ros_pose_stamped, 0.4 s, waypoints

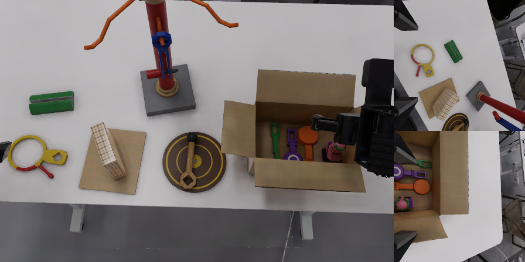R 502 -238 142, 56 2 -83, 2 -100 -1, 107. L 380 438 217, 50 -20 -84, -36 -93 0, 107. Camera 137 33 861, 40 4 -91, 9 -100 0
right_pose: {position: {x: 0.5016, y: -0.2382, z: 0.1415}, orientation: {x: -0.957, y: -0.008, z: -0.291, w: 0.006}}
right_gripper: {position: 0.1066}
left_pose: {position: {x: 0.3799, y: 0.4378, z: 0.2167}, orientation: {x: 0.943, y: -0.176, z: 0.278, w: 0.054}}
left_gripper: {position: 0.1066}

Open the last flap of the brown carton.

right_pose: {position: {x: 0.4945, y: -0.2604, z: 0.1110}, orientation: {x: -0.957, y: -0.006, z: -0.290, w: 0.003}}
right_gripper: {position: 0.1064}
left_pose: {position: {x: 0.3798, y: 0.4378, z: 0.2166}, orientation: {x: 0.943, y: -0.177, z: 0.278, w: 0.053}}
